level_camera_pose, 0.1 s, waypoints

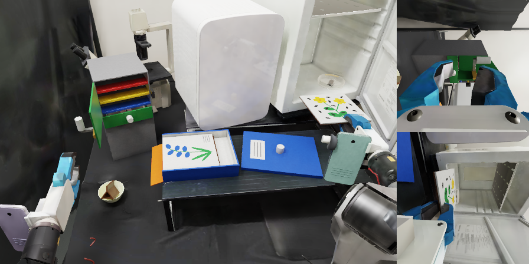R 433 477 677, -3 5 100, -1 -100 5, 7. L -336 520 542, -19 -1 98, -1 -100 -1, 40. Camera 744, 0 61 79, 100 1 0
R608619419497505600499400505007 L416630386481499598499400499040

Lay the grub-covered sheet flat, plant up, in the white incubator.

R608619420494505600499400505000 L416630386480500598500400500040
